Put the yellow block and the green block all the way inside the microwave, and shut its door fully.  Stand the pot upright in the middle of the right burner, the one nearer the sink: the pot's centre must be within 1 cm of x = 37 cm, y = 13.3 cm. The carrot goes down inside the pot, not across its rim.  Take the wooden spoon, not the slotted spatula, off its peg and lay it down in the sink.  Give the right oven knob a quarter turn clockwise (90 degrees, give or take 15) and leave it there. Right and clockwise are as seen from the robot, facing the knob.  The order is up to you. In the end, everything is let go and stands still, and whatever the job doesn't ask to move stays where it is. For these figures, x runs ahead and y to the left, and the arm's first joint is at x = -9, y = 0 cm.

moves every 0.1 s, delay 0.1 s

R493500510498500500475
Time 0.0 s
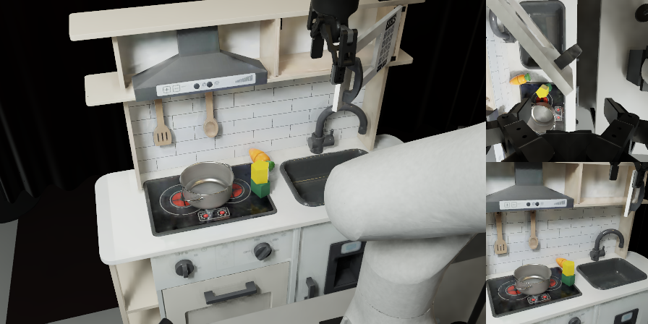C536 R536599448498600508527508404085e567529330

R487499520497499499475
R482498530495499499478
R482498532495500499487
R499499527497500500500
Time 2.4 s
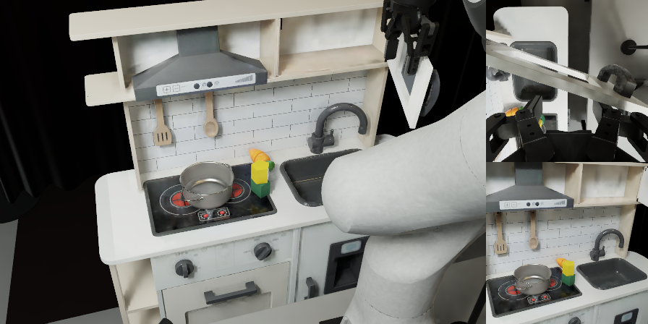C536 R573599455499600500528501404060e566526335

R517500497
R516500497
R515500497
R509499498
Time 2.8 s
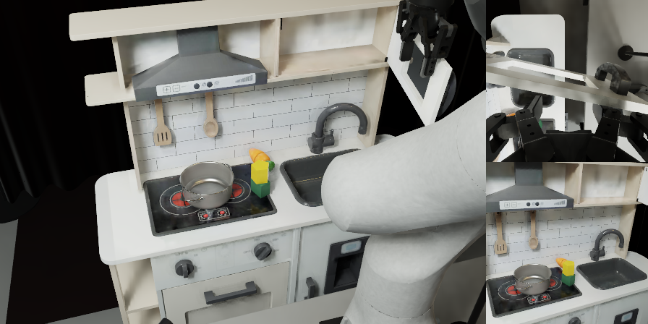C536 R579599454499600500528501404060e566526335

R508499498
R508499498
R508500498
R507499499
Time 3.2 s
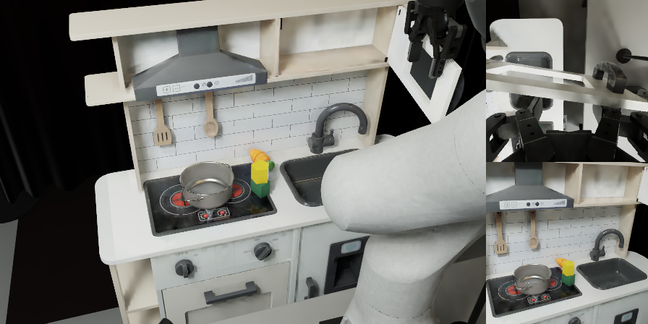C536 R582599453499600500528501404060e566526334

R506499499
R506499499
R507500498
R507500499
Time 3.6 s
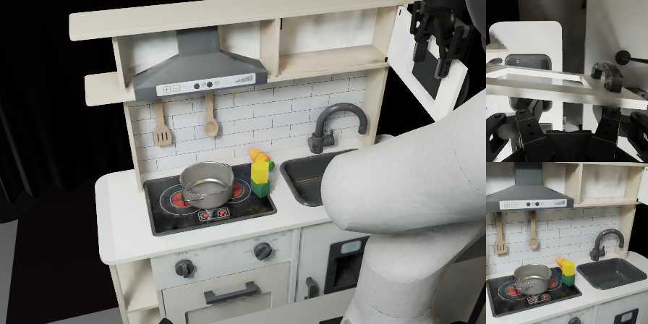C536 R584599453499600500528501404060e566526334

R505499499
R502499500
hold
hold
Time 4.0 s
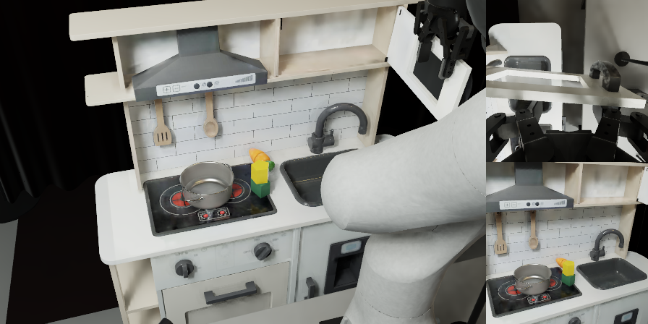C536 R585599453499600500528501404060e566526334

hold
R489505501501498497500
R479510503503497495500
R469515504504498493500
R469516503504498493500
R469515504504497493500
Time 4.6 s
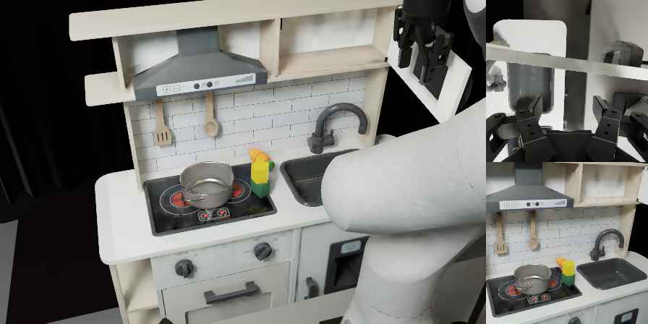C536 R575604454507600504532502405060e565527332

R469515504505497494500
R470515503505498494500
R470515503505498493500
R469515504504497493500
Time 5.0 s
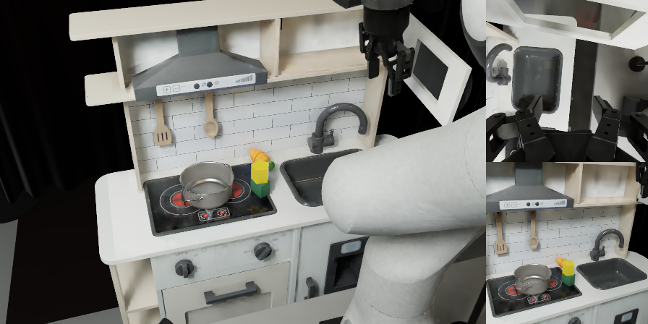C536 R563609455515598510536504407060e564527331

R469515505504497493500
R470515505504498493500
R469515505505498493500
R468516504505497493500
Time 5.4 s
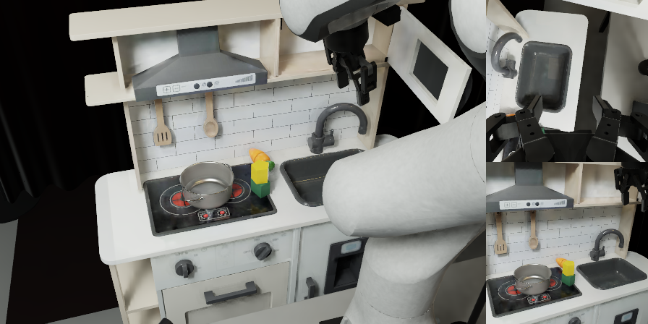C536 R550615457525596516541505409060e562526334

R470515505505497493500
R470515505504498493500
R469515505504498494500
R468514506504497494500
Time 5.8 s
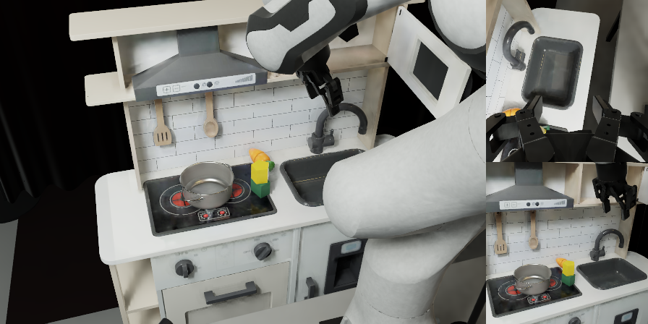C536 R536622459534591524546506411060e557523341

R469514506504497493500
R469515505505497493500
R470516505505498493500
R472517505505497492500
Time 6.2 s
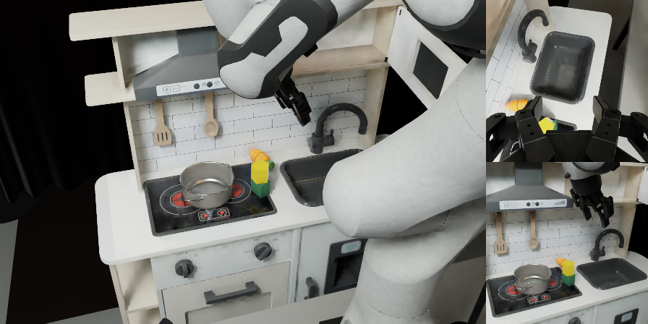C536 R523628460541585532551507414060e551520350

R473517506505497492500
R475518505505497492500
R479519504505497491500
R482520503506497491500
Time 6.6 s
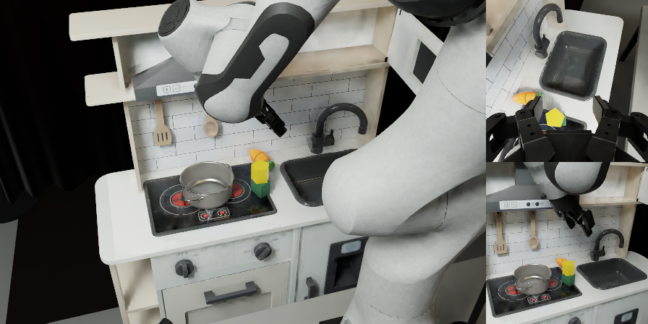C536 R513636461550577540556506418060e545519363

R483520503506497491500
R487519503506496491500
R488520503505496491500
R491520502505497492500
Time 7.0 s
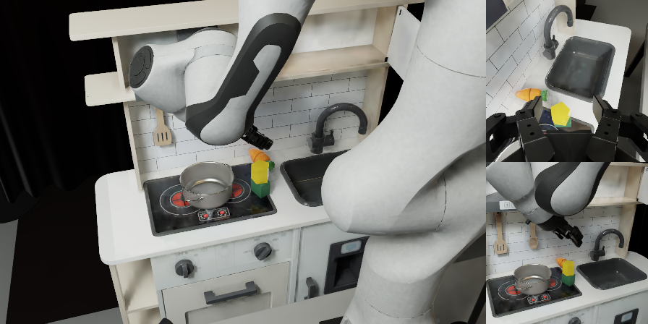C536 R507644462556567548562504422060e540520379

R493519501505497492500
R494517501505497493500
R495516500505497493500
R496514501504497494500
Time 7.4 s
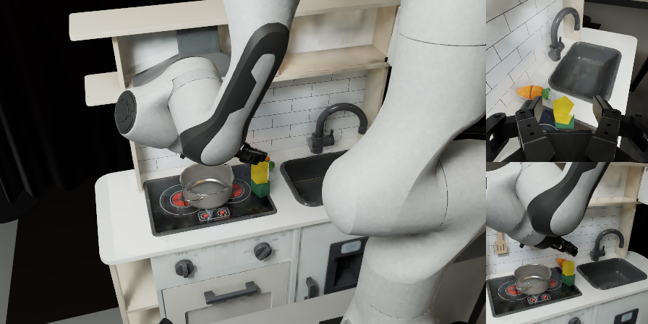C536 R505651462561557555566502425060e537524394

R496513501504498495500
R498507501502499497500
R498507501502499497500
R498507501502498497500
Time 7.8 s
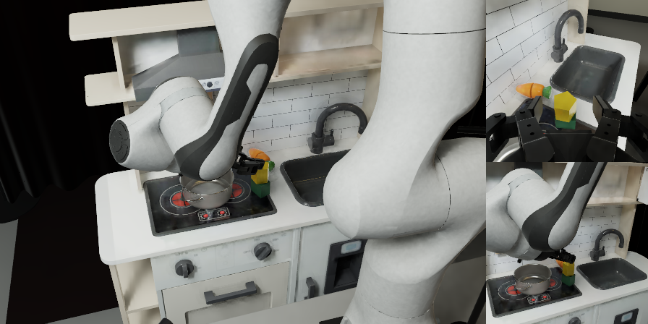C536 R503654462563551559568501427060e533529403

R498508499502499497500
R498507499502499498500
R498504502502499498500
R499505500
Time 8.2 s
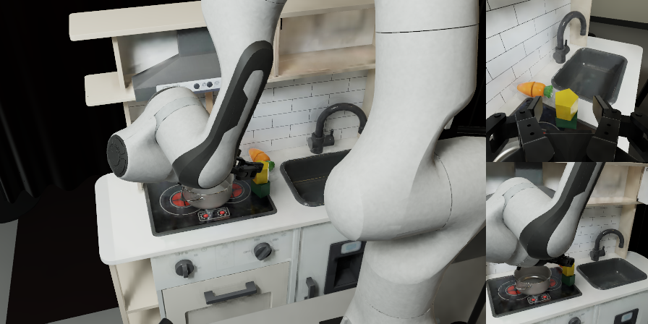C536 R503657462563547562570500428060e531531406

R499506500501500498500
R498506501501499497500
R499505500
R499503500
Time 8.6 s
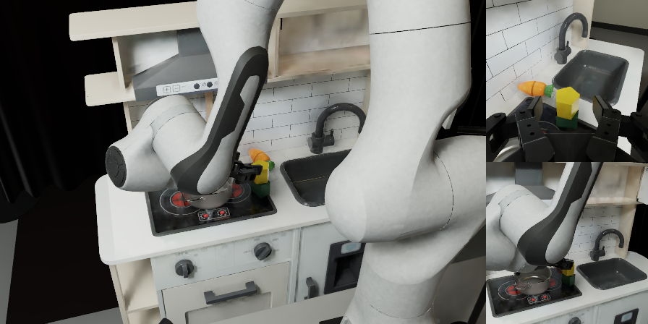C536 R502659462564545562570499429060e529533408

hold
hold
hold
hold
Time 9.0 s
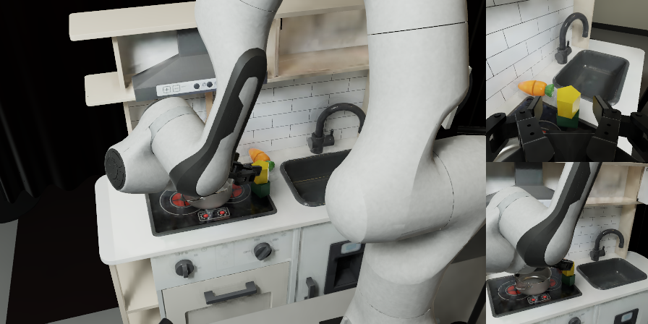C536 R502659462564544563570499429060e529534410

R505507503500499500500
R508512506
R510515508500498501500
R508513508
R507509508501498500500
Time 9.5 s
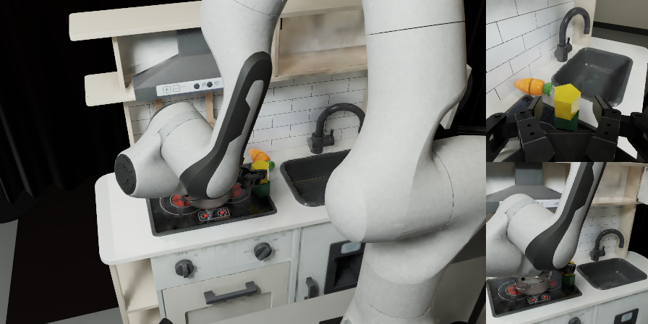C536 R506664465563545564572499430060e529535412

R507509507
R506509507500499500500
R506507507
R503503505
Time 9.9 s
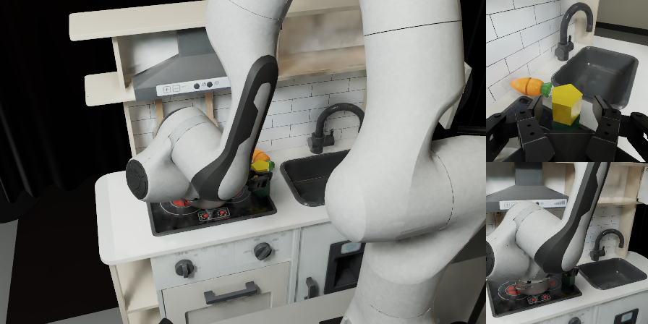C536 R508667467562544565572499431060e529537414

R503503504
R503504504
R503504503
R503504503
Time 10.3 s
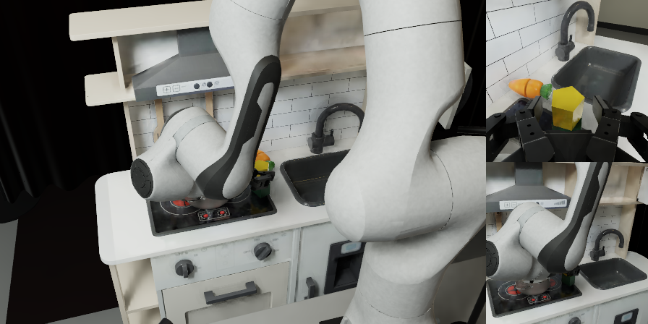C536 R510668469562544565572499431060e530537415

R502502504
R504503505
R504504505
R502503503500499501460
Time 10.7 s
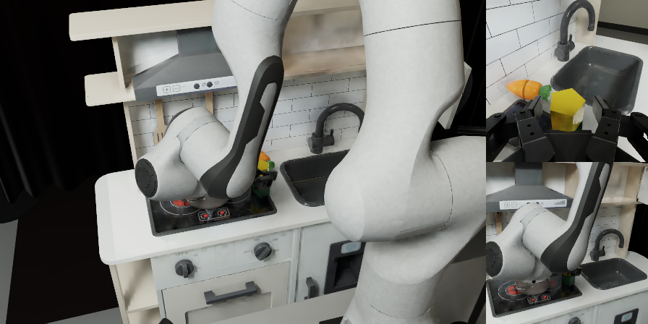C536 R511669470562544565573499431060e530538416

R500501501501499501460
R500500500501500500460
R500499500500500500460
R500500500500500500461
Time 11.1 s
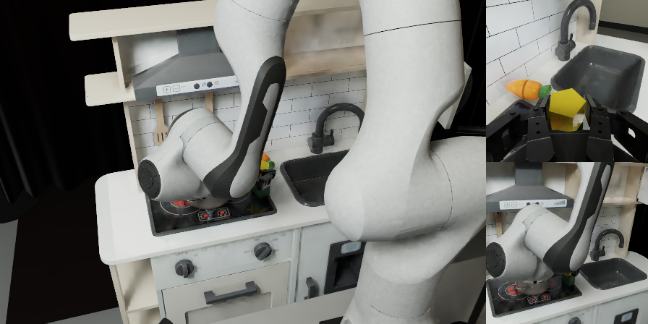C536 R512669471561544565573499432036e530538416

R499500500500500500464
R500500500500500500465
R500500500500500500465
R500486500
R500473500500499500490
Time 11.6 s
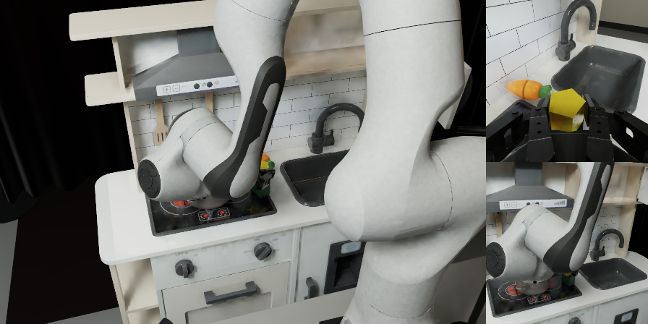C536 R511669471562544565573499432036e532535412

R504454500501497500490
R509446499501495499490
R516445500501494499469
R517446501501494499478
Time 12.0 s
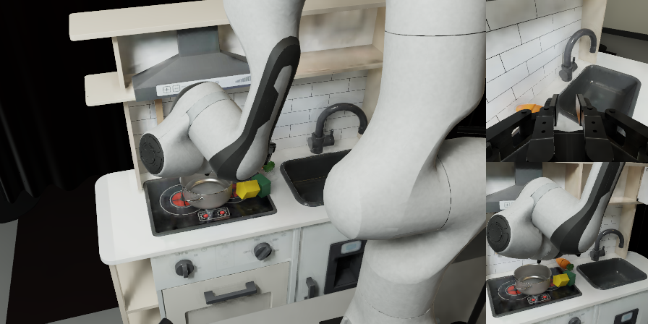C536 R514647472558542570577500436014e537525394

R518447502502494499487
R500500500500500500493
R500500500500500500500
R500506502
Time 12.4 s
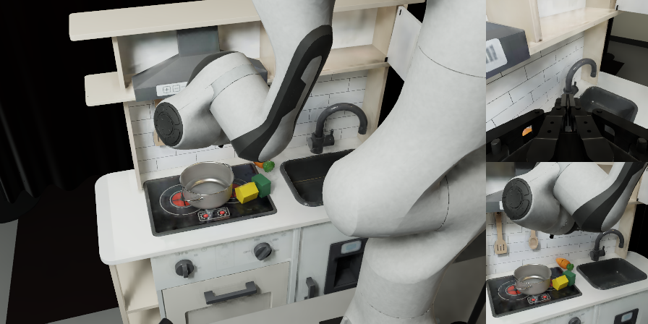C536 R516641471556542572579499439002e542519375

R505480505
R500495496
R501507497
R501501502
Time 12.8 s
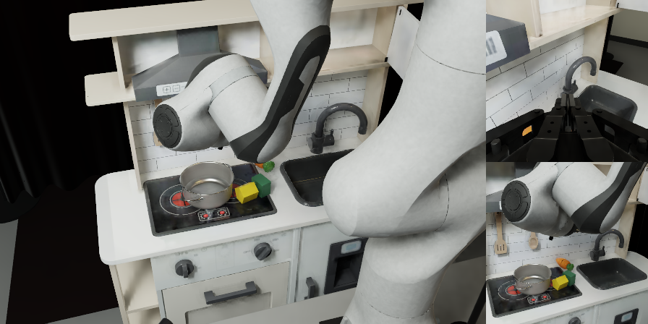C536 R517636472555541573580500440002e542519377

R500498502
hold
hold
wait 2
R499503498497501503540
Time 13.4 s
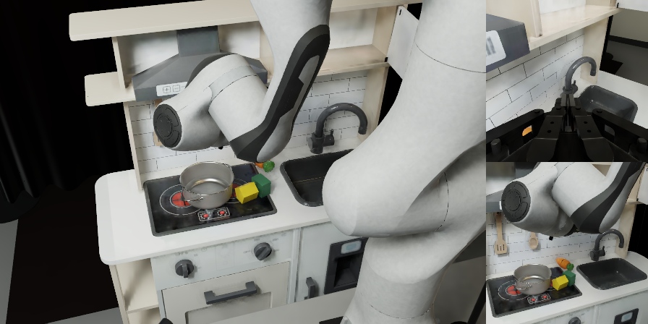C536 R517636472555540573580500440002e542519377

R498506497494503506540
R497509495490505510540
R496509494488506512540
R495510493487506514533
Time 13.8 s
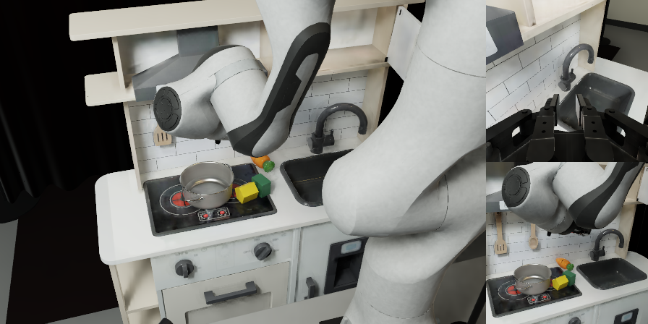C536 R516640471553556564576503435030e543519375

R496510493487506513525
R496511493487505513517
R496511493487506513509
R496510493487506514500
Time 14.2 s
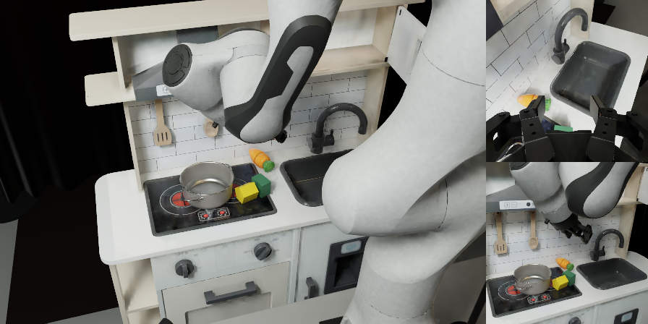C536 R515643468546573550570505429054e545519373

R496510492487506513500
R495511492487505514500
R495511492487505514500
R493513492489504515500
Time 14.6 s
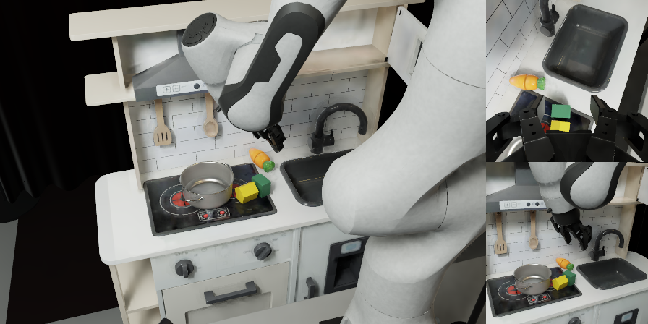C536 R513648465532590530562504422055e547518373

R493514493490504516500
R492517493492502517500
R493517494493501518500
R492516495496501517500
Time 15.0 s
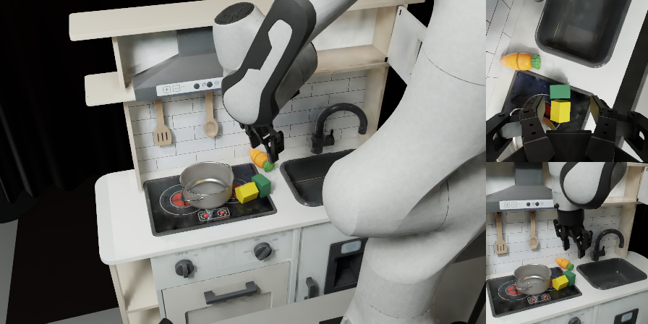C536 R511655463511598518557509418055e548518376

R492516495497500516500
R492514497498499514500
R493513498499499513500
R496507499500500507500
